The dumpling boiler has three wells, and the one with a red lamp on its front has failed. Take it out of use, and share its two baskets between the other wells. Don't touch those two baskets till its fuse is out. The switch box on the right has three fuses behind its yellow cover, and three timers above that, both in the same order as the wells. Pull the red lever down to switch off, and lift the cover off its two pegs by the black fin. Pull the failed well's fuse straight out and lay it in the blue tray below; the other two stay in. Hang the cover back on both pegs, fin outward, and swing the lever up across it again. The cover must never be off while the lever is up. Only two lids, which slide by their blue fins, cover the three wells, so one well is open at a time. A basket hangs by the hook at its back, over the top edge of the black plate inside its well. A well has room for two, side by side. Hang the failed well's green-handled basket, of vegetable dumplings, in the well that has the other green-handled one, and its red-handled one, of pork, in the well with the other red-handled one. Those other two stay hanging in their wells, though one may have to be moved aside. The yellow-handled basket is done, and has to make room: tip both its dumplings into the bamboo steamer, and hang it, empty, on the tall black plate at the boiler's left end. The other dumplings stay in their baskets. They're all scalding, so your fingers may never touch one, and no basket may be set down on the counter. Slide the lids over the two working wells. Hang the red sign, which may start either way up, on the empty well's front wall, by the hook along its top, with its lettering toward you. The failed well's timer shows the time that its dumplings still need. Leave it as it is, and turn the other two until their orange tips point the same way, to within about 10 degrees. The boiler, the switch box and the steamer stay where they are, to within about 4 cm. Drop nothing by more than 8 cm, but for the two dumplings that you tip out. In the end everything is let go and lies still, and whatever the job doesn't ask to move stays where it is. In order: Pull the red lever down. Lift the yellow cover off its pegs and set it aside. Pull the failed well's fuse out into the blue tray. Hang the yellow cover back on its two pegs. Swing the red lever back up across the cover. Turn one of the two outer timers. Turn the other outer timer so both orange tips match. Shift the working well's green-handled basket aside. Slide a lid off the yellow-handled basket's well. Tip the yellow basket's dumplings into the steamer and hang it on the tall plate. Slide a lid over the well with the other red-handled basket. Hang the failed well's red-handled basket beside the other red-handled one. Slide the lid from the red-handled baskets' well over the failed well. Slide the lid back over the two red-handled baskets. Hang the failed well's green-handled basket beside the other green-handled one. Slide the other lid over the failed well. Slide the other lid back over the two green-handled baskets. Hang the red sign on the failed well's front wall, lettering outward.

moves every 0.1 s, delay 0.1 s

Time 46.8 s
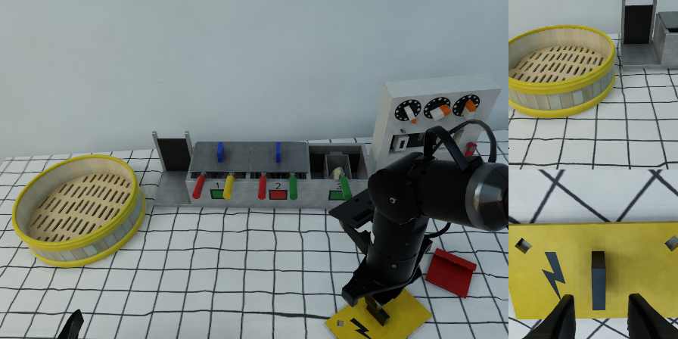C544 R538630314504600492583501556029 L431599296500527596600502499100

R501509498498500498500
R501518497496499497500
R502524495494500496500
R502526496494500496500
R502518498497500498500
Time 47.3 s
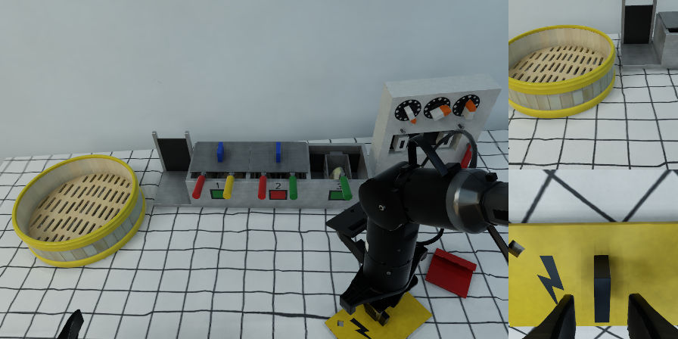C544 R539635312509599486583501556029 L431599296500527596600502499100

R501509500
R500503501
R500502500
R501502500
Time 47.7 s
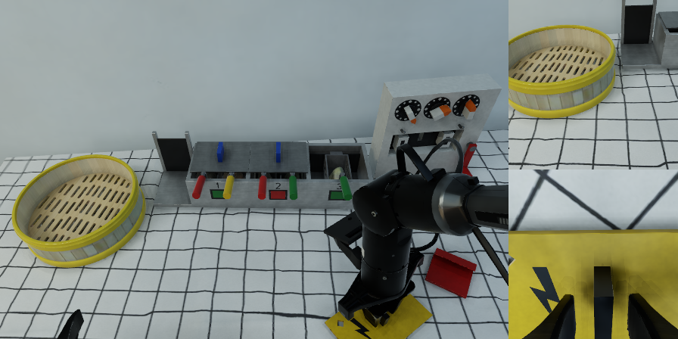C544 R539638312510598484583501556029 L431599296500527596600502499100

R501502500
hold
hold
hold
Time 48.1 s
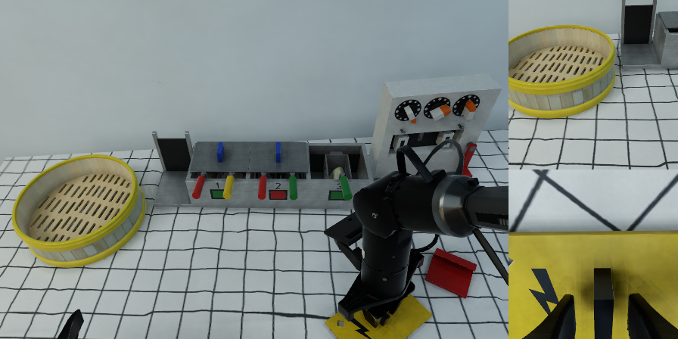C544 R539639312510598484583501556029 L431599296500527596600502499100

hold
hold
R500500500500500500470
R500500500500500500470
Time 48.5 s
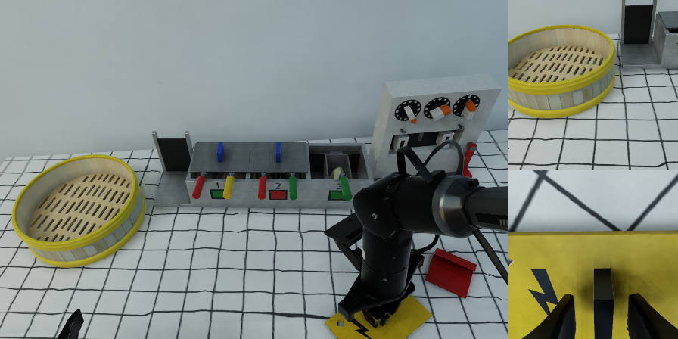C544 R539639311510598484583501556022 L431599296500527596600502499100

R500499500500500500486
R500500500500500500492
R500500500500500500492
R500500500500500500492
R499486503504501502492
R499473506508501505492
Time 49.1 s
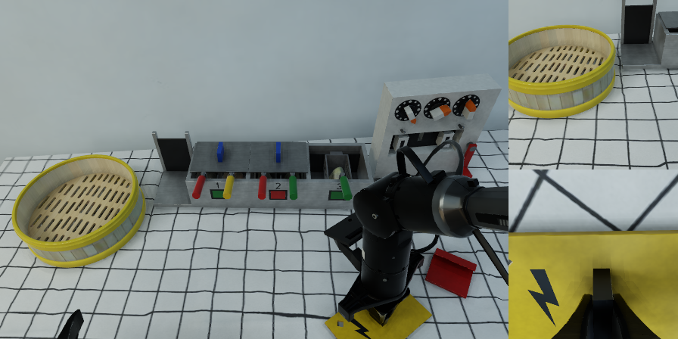C544 R539639311510598485583501556009 L431599296500527596600502499100

R507470520519506511492
R515473532529510515492
R523479542537514517492
R526481548540515517492
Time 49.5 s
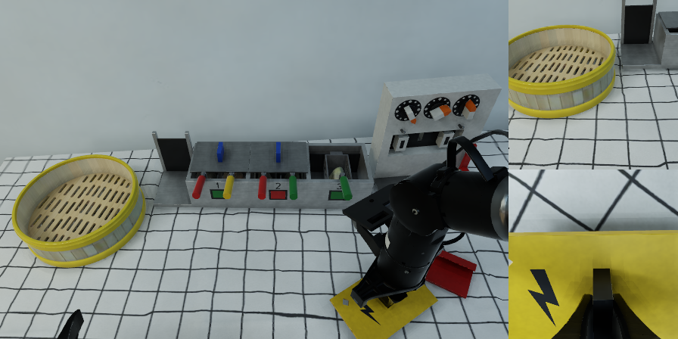C544 R542631317497600505586500551009 L431599296500527596600502499100

R529479552541515516492
R531477555542515515492
R533474558543515514492
R535471561544515512492
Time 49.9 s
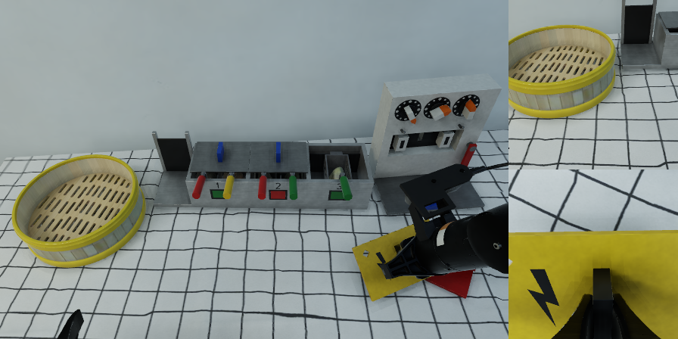C544 R552627332485587547594498534009 L431599296500527596600502499100

R537469562544514511492
R538469562543513509492
R538470560542511508492
R538470558542510507492
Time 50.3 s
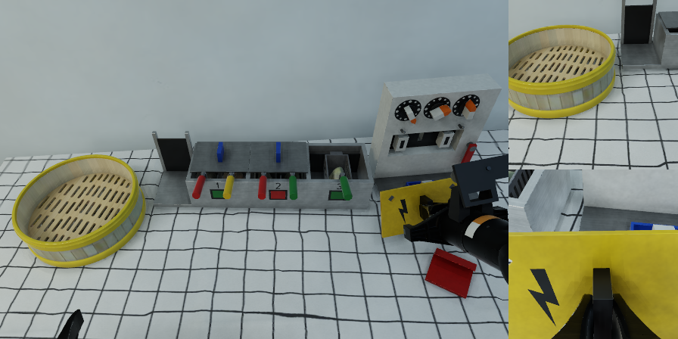C544 R564620351488554583599497517009 L431599296500527596600502499100

R529474553534507505492
R519476550526504504492
R509480543516502502492
R503485536509500501492
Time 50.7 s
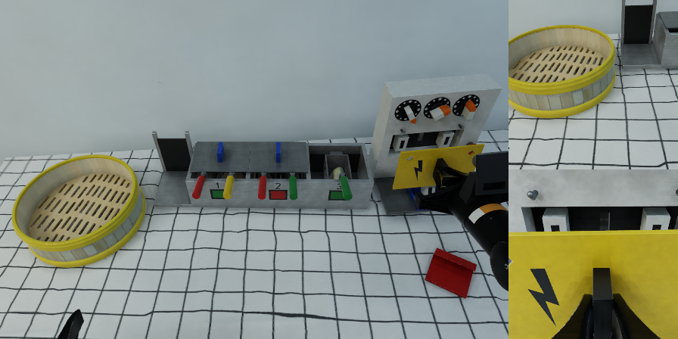C544 R573616368493525597600498508009 L431599296500527596600502499100

R500490526505500501492
R501493519503500501492
R501495512
R501495507
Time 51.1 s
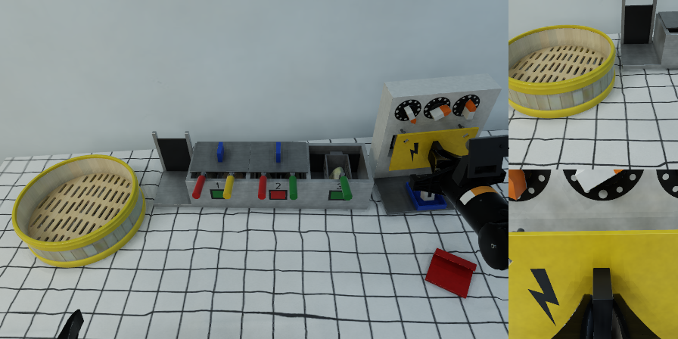C544 R573614376493520598600498507009 L431599296500527596600502499100

R501495505
R501495504
R501494504
R501494504
R501495504
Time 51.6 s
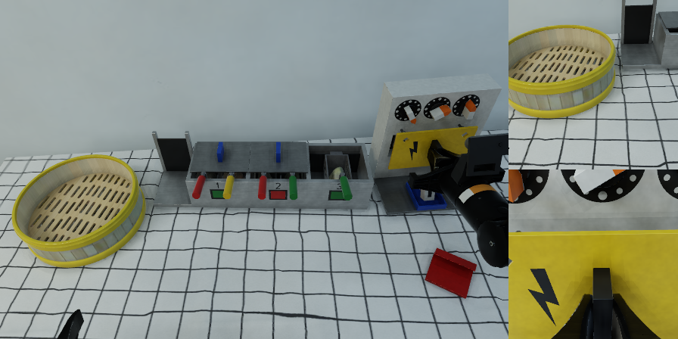C544 R573614376493520598600499507009 L431599296500527596600502499100

R501497502
R501498501
hold
hold
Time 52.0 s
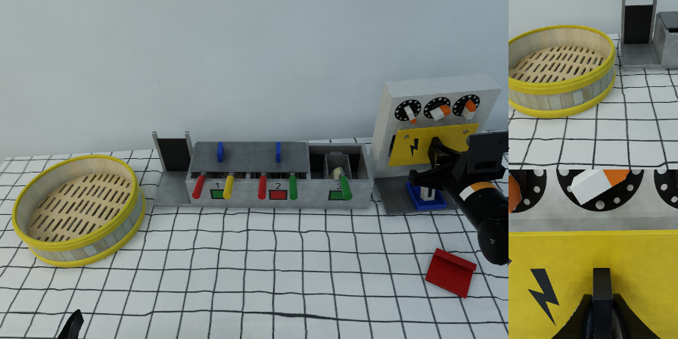C544 R573613377493519598600499507009 L431599296500527596600502499100

hold
R500499503
R499499506502501500492
R499500508
R499500507
R498499505
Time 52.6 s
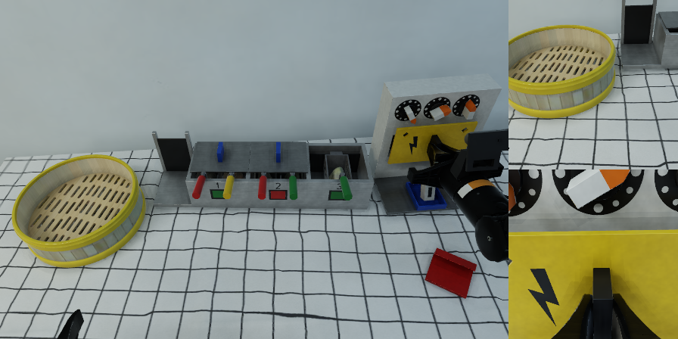C544 R573613379493518598600499507009 L431599296500527596600502499100

R498499502
hold
hold
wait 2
R498501502
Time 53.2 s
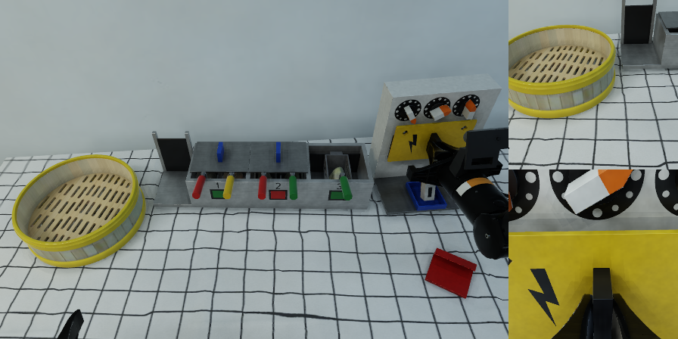C544 R573613380494517598600499507009 L431599296500527596600502499100

R498504504
R498503504
R498502504
R499501505
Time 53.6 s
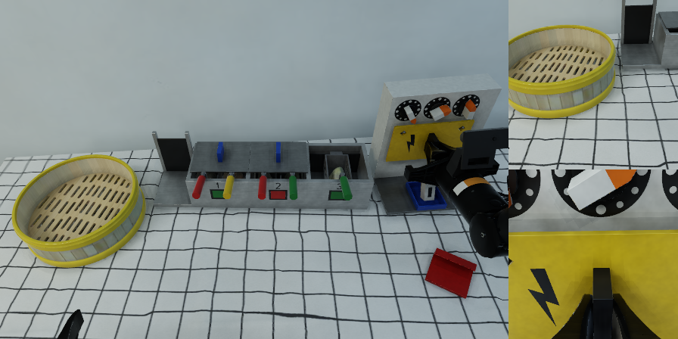C544 R573614381494517598600499506009 L431599296500527596600502499100

R499501504
R499501502
hold
hold
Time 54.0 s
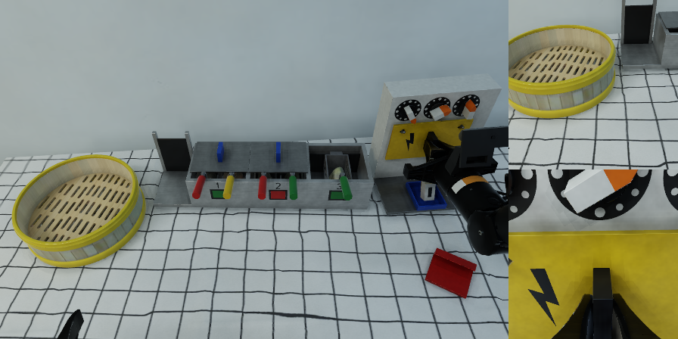C544 R573614382494517598600499506009 L431599296500527596600502499100

hold
R499501500500500499519
R499501500500500499519
R500501500500500500513
hold
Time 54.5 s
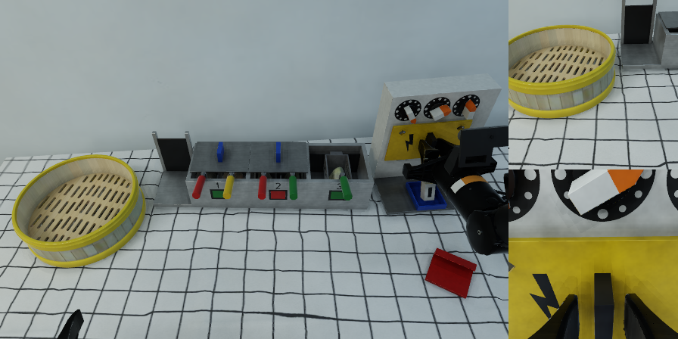C544 R573614382494517598600498506026 L431599296500527596600502499100

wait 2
R502501478
R504501457
R519506453495500500500
R534508461492501500500
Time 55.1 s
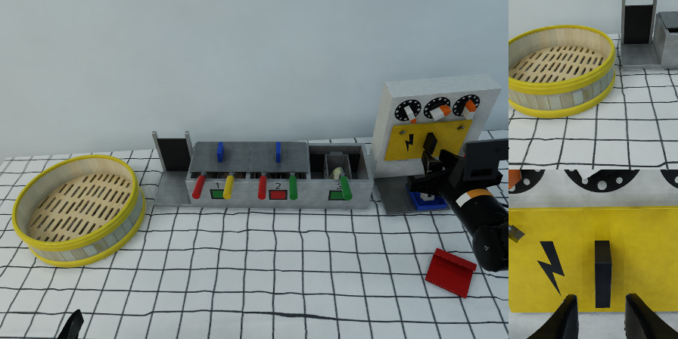C544 R573616374494519598600498506026 L431599296500527596600502499100

R545519480489501500507
R548531493487500500507
R539537504488499500505
R531539512489498500500
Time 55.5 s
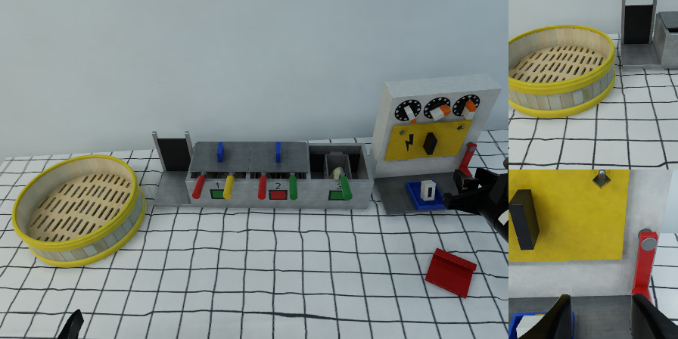C544 R588622368496528596600499505033 L431599296500527596600502499100

R521530512492498500500
R515522509494499499500
R509513503496500499500
R505507500
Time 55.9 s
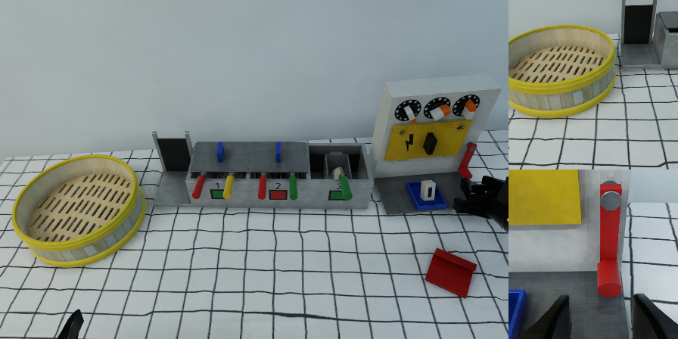C544 R594630373494535593600499507034 L431599296500527596600502499100

R504504499
R503503499
R503503498
R503504498
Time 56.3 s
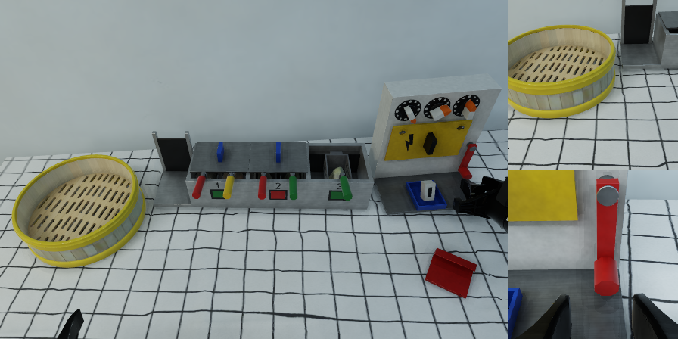C544 R595631373494536593600499507034 L431599296500527596600502499100

R503503498
R502502499
hold
hold
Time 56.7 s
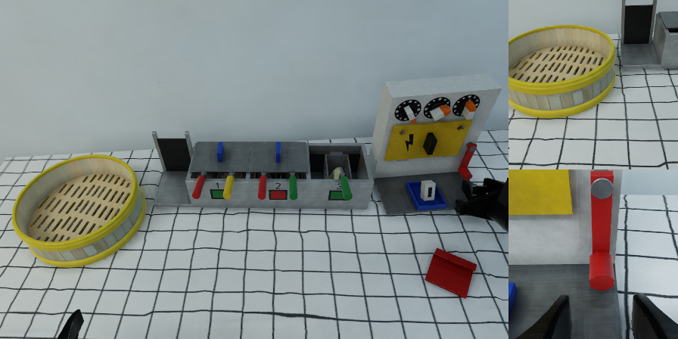C544 R595632372495537593600499506034 L431599296500527596600502499100

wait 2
R500502508
R499505517
R499507523
R497507525
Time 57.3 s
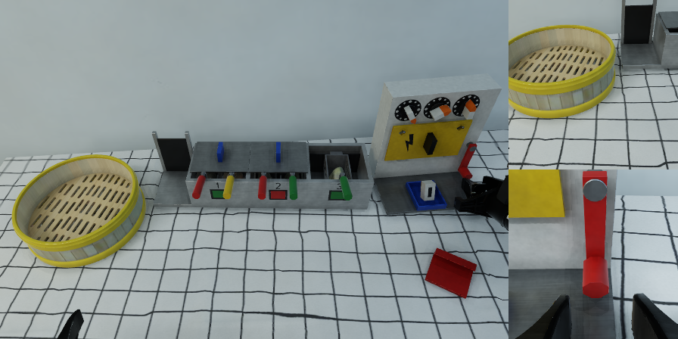C544 R596633376495537593600498506034 L431599296500527596600502499100

R491505516500499508485
R487502507499499514485
R483499501499499519493
R481497500499499520500
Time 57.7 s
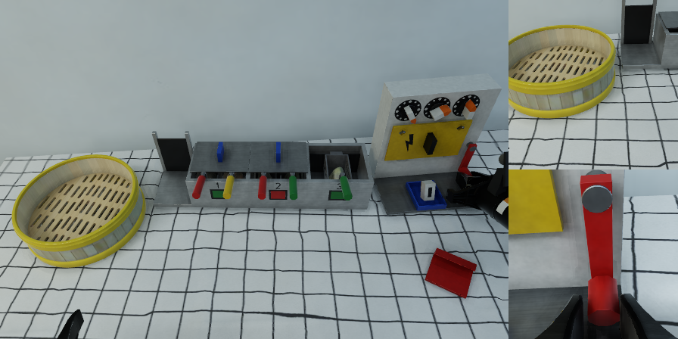C544 R594635380491538592600507506020 L431599296500527596600502499100

R485497500500499514500
R489497501501498507500
R492497501501498503500
R493497501
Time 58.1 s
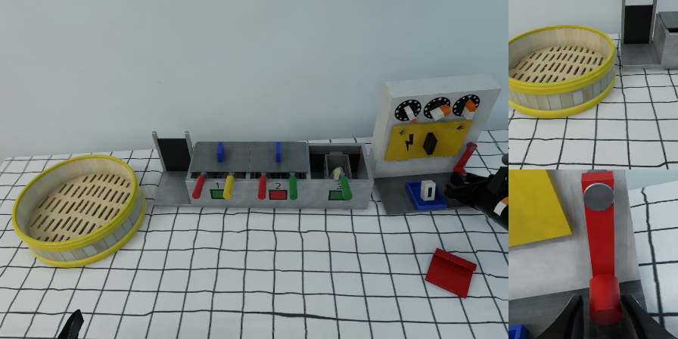C544 R592635380487538592598521505020 L431599296500527596600502499100

R494497501
R494497501
R495497501
R497497501
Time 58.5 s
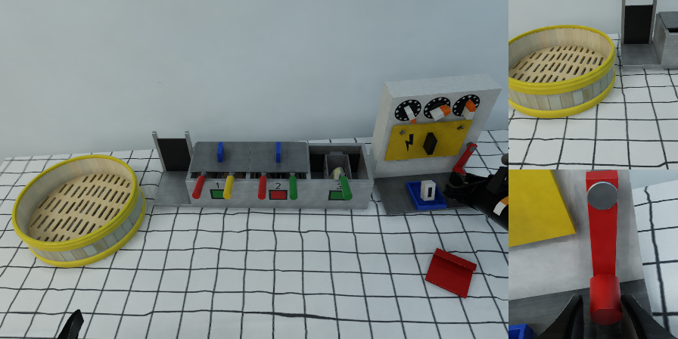C544 R591635380486538592597522506020 L431599296500527596600502499100

R498497501
R498497501
R498498501
R499498500
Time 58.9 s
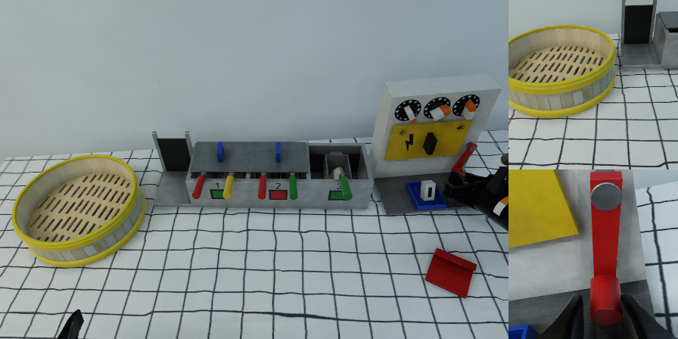C544 R591635380486537592597522506020 L431599296500527596600502499100

hold
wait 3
R497498500500500501500
R494496501500500503500
R491495500500500508500
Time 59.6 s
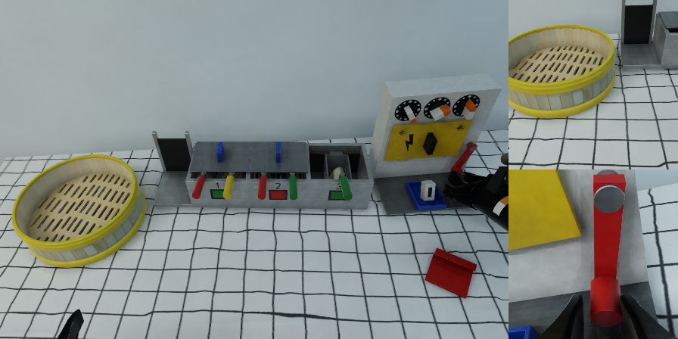C544 R591634380485537592597523506020 L431599296500527596600502499100

R488493500500500513500
R487491499501500516500
R486490499502500518500
R487488499502500518500
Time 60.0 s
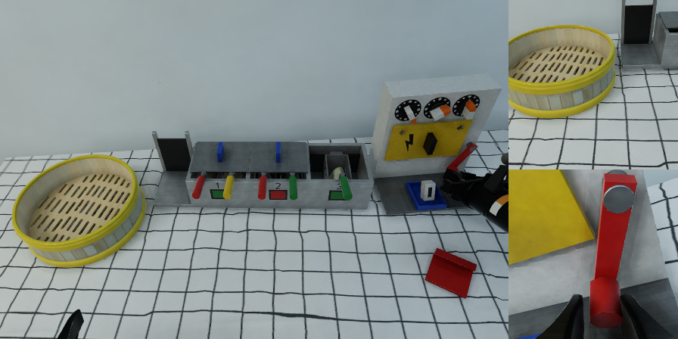C544 R588633380481534592593537505020 L431599296500527596600502499100

R488488499502500518500
R490487499502501518500
R491486499502501518500
R492485499502501516500
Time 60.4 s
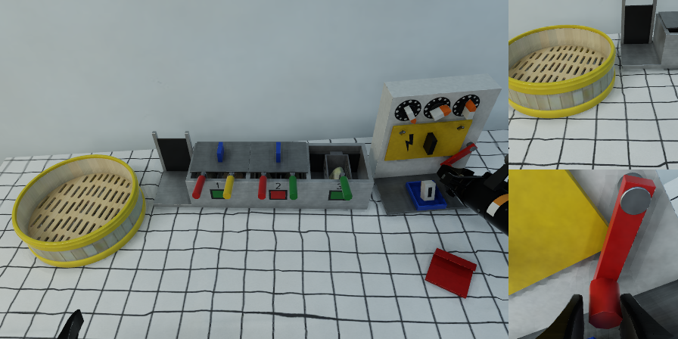C544 R584630380476529593584555505020 L431599296500527596600502499100

R493485499503501514500
R494484499503502511500
R495483499503502510500
R496483499503502509500
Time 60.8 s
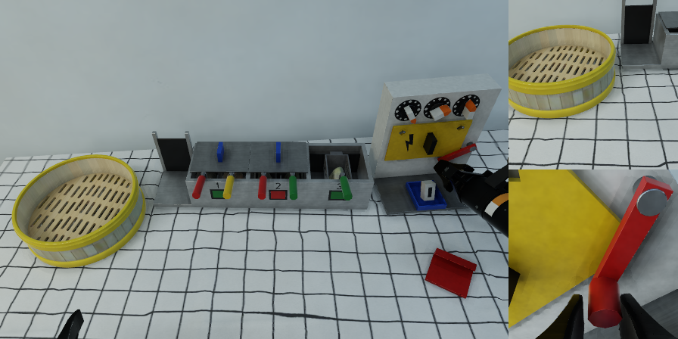C544 R581627380473523593574567505020 L431599296500527596600502499100

R498483499502503509500
R500482499502503508500
R501482499502503507500
R502486500502502505500
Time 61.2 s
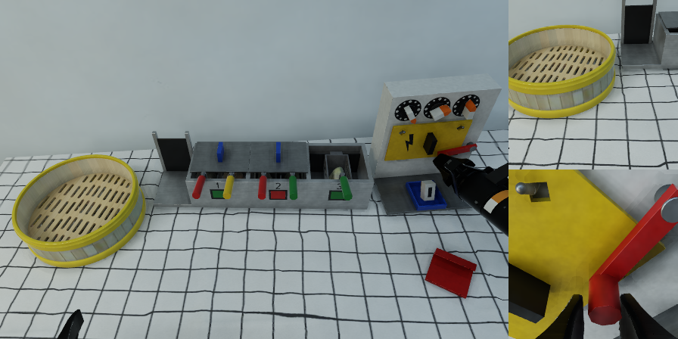C544 R580623380472519594568573505020 L431599296500527596600502499100

R503490500502502503500
R503493500
R503494500
R503494500
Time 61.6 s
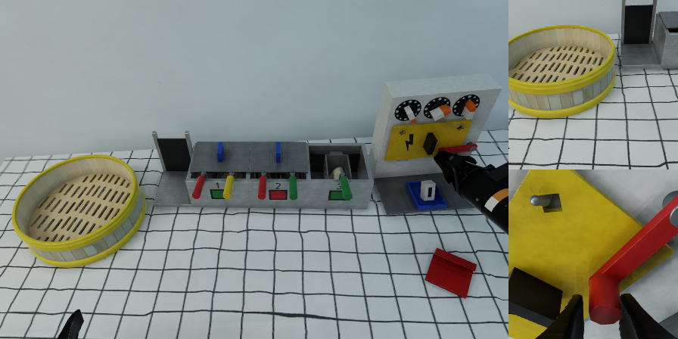C544 R580621380473518595565576505020 L431599296500527596600502499100

R503494500
R503496500
R503497500
R502497501
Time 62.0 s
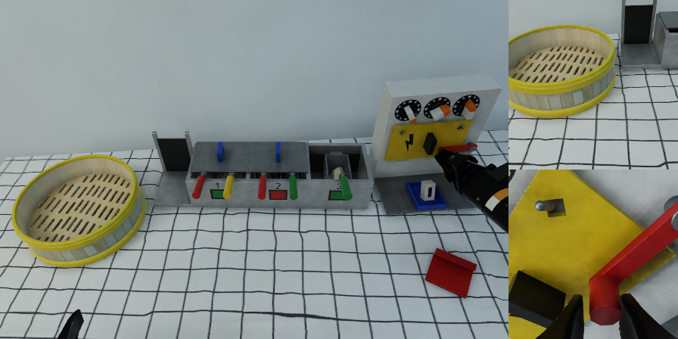C544 R580620380473517595565576505020 L431599296500527596600502499100

R501498501
R501498500
R501498500
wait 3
R500499501500499499508
R500499501500499499508
hold
R500503500
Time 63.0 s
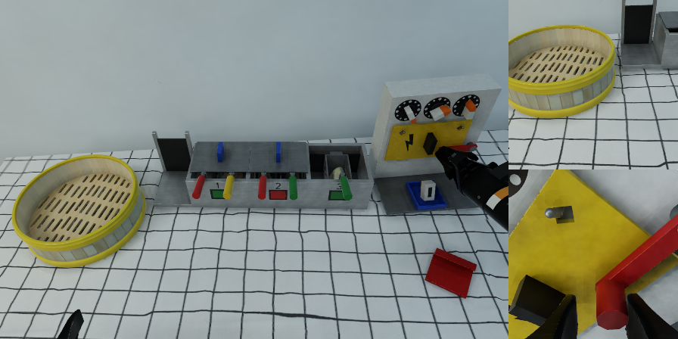C544 R580619380473516595565576505027 L431599296500527596600502499100

R500503500
R500502501
R504495486502501492500
R508487471505502484500
R511470476513505466500
R511456490520507453500
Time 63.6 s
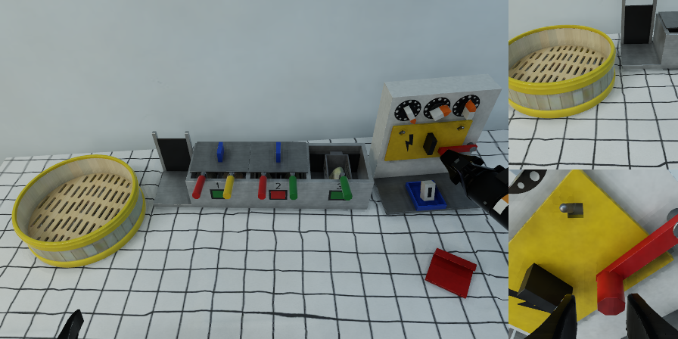C544 R581616375476516596574567508028 L431599296500527596600502499100

R510455500519510450500
R509463502515512453500
R508477500509510465500
R507488499505508475500
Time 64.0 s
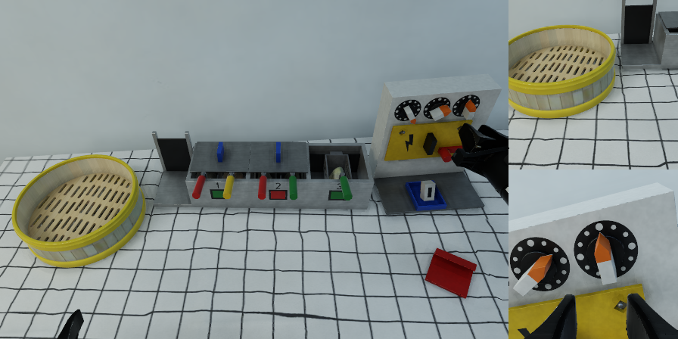C544 R584599375489500599598517511028 L431599296500527596600502499100

R504498499501505487500
R503504499499503494500
R502506499498502499500
R501507499
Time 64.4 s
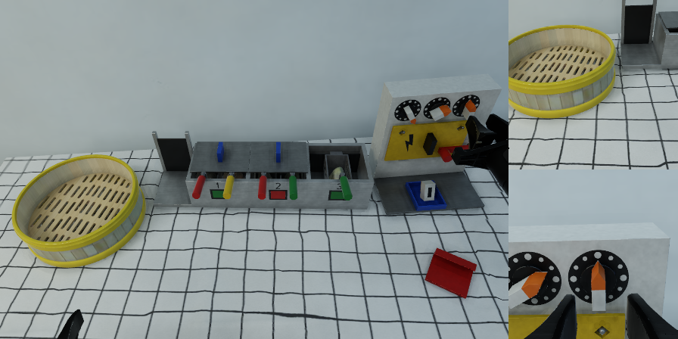C544 R586596375493497600600500507028 L431599296500527596600502499100

R500507499
R500507499
R500507499
R501507498
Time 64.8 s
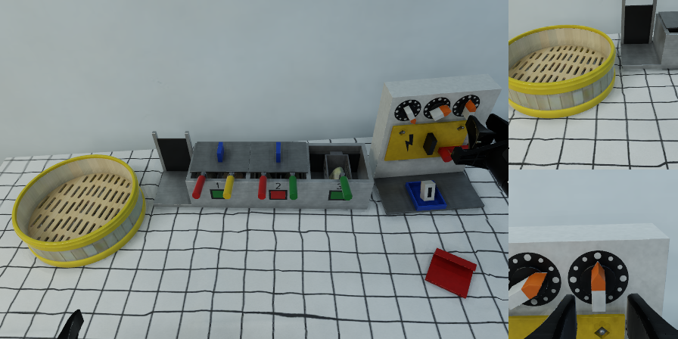C544 R586595375494497600600500506028 L431599296500527596600502499100

R500506498
R500505499
R500503500
R500502500
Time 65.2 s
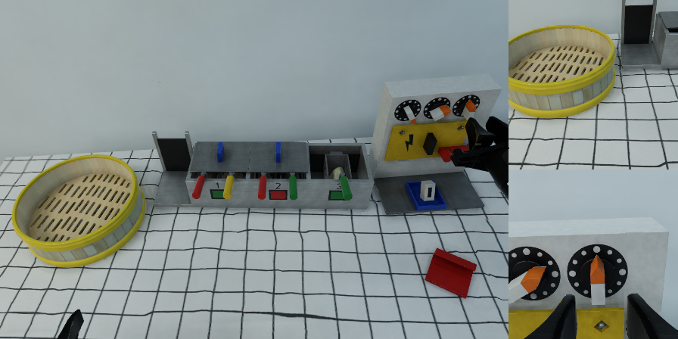C544 R586597375494498600600500506028 L431599296500527596600502499100

hold
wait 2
R499501508
R499500515499500499500
R499499522
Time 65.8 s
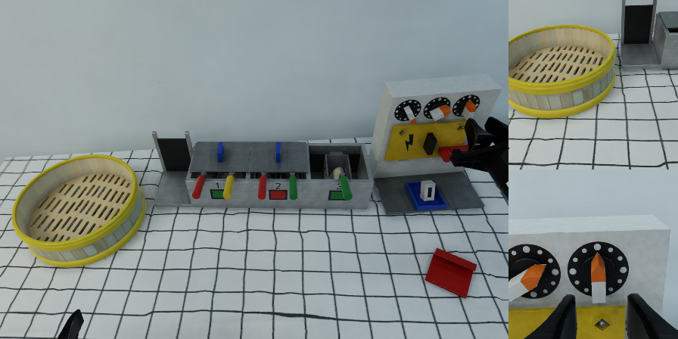C544 R585597376494499600600500506028 L431599296500527596600502499100

R499499524499499499500
R499500517
R499500510
R499500505
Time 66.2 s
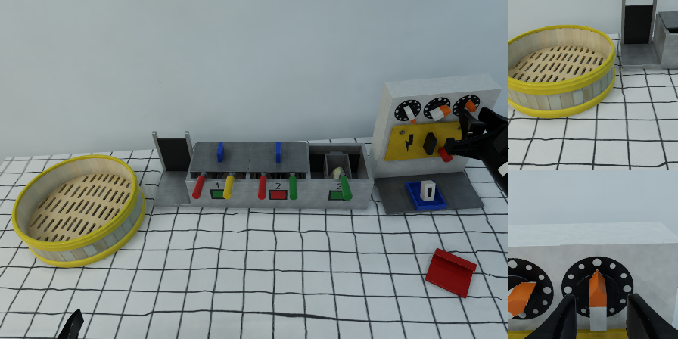C544 R585597382495500600600499505028 L431599296500527596600502499100

R499500503
R499499503500500501479
R499499503500500501479
R500499502500500501491
